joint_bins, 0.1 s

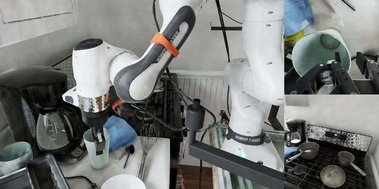R joints 29 8 -1 -130 -11 138 2, 481 234 107, 7 -10 -99, -58 81 -12, 34. Camera 215 723 543, 22 -88 -42, -97 -24 0

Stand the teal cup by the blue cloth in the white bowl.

128 128 128 128 128 128 128 0
